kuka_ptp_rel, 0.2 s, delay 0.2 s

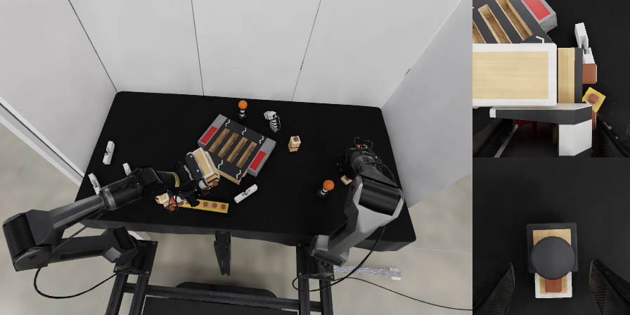R joints -21 95 -49 -21 34 54, 291 -454 30, 18 -28 -94, -84 -54 0, 63. L joints -52 62 -42 1 36 13, 182 84 160, 36 -49 -79, -88 -47 -12, 61. Camera -158 -24 922, 50 0 -87, 3 -100 2

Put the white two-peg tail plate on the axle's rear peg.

R: PTP_REL {A1 -0.08, A2 -0.01, A3 0.05, A4 0.01, A5 -0.05, A6 -0.09}
R: GRIP(62.5)
L: GRIP(20.1)
